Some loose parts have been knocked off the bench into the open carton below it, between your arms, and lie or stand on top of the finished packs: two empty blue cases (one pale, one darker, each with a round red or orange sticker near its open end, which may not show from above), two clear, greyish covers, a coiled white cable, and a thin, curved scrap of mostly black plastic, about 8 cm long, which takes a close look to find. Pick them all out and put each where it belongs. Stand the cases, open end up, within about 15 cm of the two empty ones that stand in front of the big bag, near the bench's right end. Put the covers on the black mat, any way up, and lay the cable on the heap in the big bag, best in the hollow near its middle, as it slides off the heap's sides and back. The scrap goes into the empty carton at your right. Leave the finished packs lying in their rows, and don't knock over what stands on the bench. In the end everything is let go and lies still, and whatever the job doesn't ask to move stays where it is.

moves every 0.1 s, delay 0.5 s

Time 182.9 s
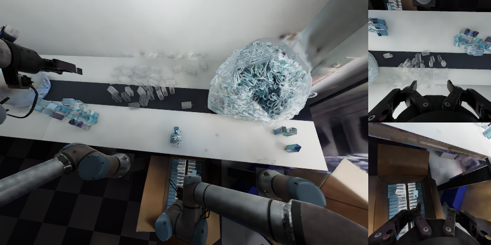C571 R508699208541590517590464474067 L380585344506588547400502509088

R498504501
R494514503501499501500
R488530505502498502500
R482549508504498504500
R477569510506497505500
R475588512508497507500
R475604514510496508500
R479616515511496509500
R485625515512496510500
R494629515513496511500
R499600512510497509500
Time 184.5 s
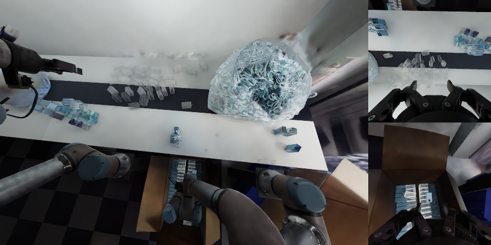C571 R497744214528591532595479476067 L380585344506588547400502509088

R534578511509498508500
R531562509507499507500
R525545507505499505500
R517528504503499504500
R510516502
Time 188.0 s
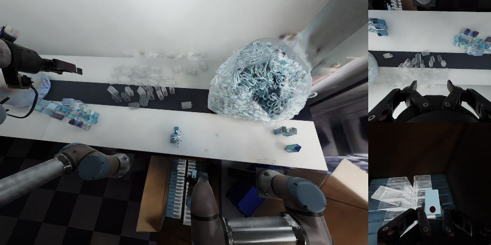C571 R511801221511586550598499480042 L380585344506588547400502509088

R498481500
R498486500
R498492500
R498495500
R499497500
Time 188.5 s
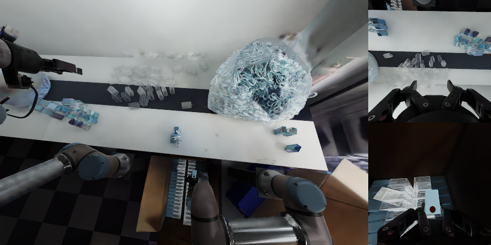C571 R511798221511586550598499480042 L380585344506588547400502509088

R499498500
hold
hold
hold
hold
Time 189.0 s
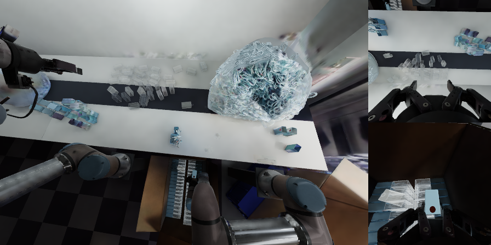C571 R511794221511586550598499480042 L380585344506588547400502509088

hold
R498498500
R494490502499502501490
R487477505498505502490
R481461509497509503490
R475443514495512505490
R471426519494516506490
R470409523493519507490
R472395528492522508490
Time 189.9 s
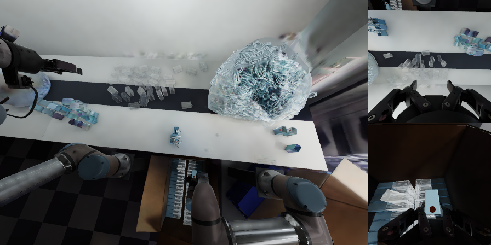C571 R510793221511586549598500479042 L380585344506588547400502509088

R477383531491524509490
R485373534491526510490
R492401526493521508490
R501397527492522508490
R510394526492524509490
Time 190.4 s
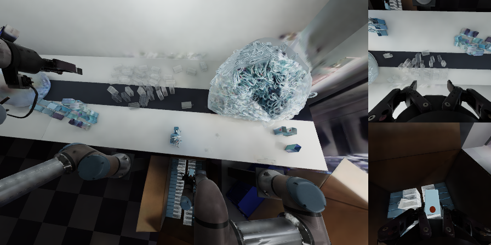C571 R502775225512589543594503467042 L380585344506588547400502509088

R520384527491527510490
R531377526490529510490
R528405519492523508490
R536408516492523508490
R543413511492524508490
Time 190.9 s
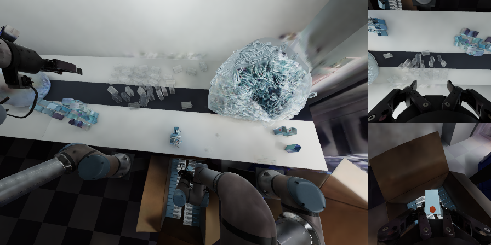C571 R497741234513594532583508445042 L380585344506588547400502509088

R551412508492526509490
R557414503492527510490
R559422499492526510490
R559432494492525509490
R556443491493523508490
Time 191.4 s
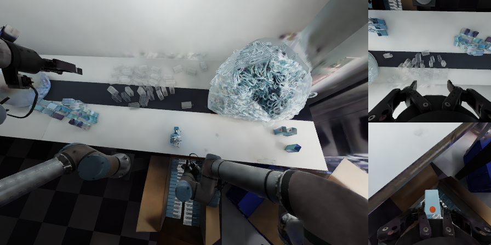C571 R504709241511597520565509425042 L380585344506588547400502509088

R550454489493521507490
R543465488494518506490
R535475489496514505490
R525483491497510504490
R516490494498506502490
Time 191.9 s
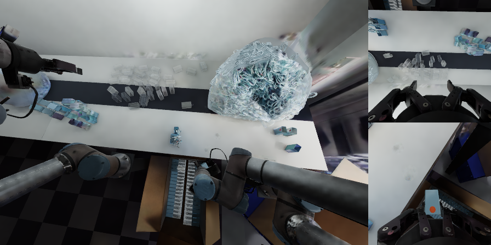C571 R520684242505599510542507410042 L380585344506588547400502509088

R509495497499504501490
R505498498
R503499499
hold
hold
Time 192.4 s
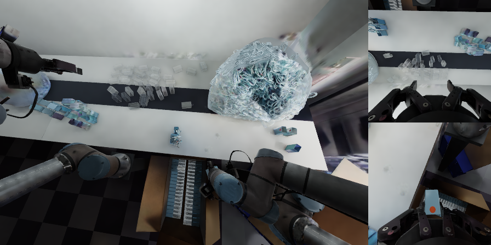C571 R532673239500600504526504403042 L380585344506588547400502509088

hold
hold
hold
hold
R500500502
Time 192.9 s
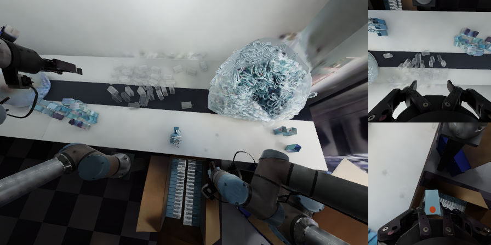C571 R534672238499600504523504403042 L380585344506588547400502509088

R501499506
R502497513499501500490
R504494522498502501490
R506490531497503501490
R509486541496503502490
R513483549495504502490
R518480557495505503490
R523477563494506504490
R530474569494507505490
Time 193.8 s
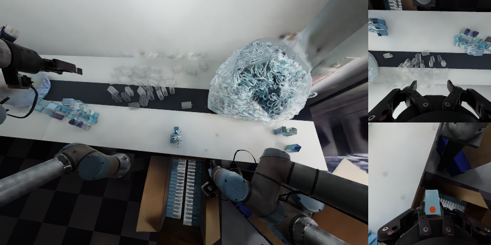C571 R535672241499600503522503402042 L380585344506588547400502509088

R537471573494508506490
R544469575495508507490
R552466576496509508490
R560464575497509509490
R568461573498510510490
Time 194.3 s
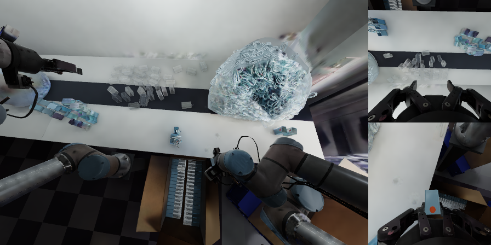C571 R539667256497600498517498402042 L380585344506588547400502509088

R575459569499510511490
R581458564501511512490
R586456558502511513490
R591455551505512513490
R594454544507512513490
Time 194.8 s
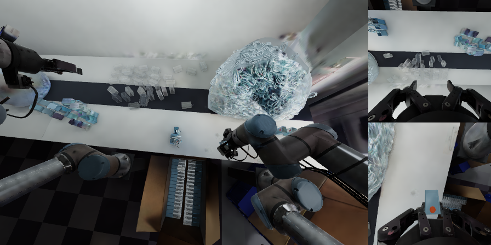C571 R552658278490599492509493401042 L380585344506588547400502509088

R596454536509512512490
R596454528510513511490
R595454521512513509490
R593454513513513508490
R590455507514513506490
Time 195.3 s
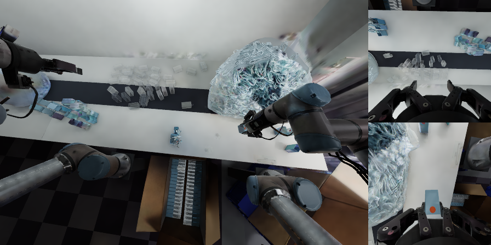C571 R576646297477597495498494400042 L380585344506588547400502509088

R587456501515513505490
R582458496516513503490
R577459492516513501490
R571462488516512500490
R565464486515512498490
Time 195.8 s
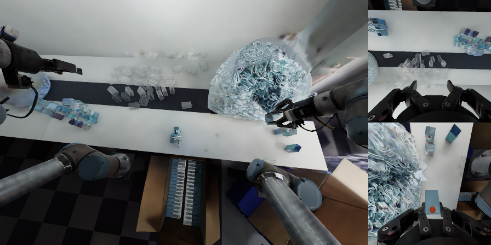C571 R604632306466594508485503401042 L380585344506588547400502509088

R558467485514511497490
R552470485512510497490
R545473485511509496490
R538476486509508496490
R531480488508507496490
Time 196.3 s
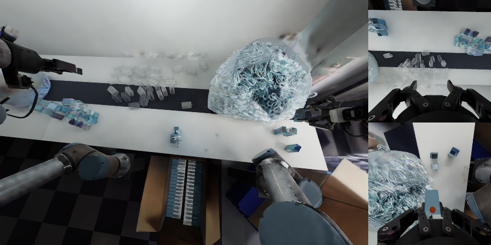C571 R629620305465590527471517406042 L380585344506588547400502509088

R524484490506505497490
R517488493504504497490
R511492495503502498490
R507495497
R504497499
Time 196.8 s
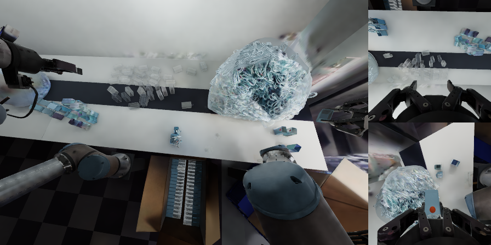C571 R644612301471586542463530412042 L380585344506588547400502509088

R502498500
hold
hold
hold
hold
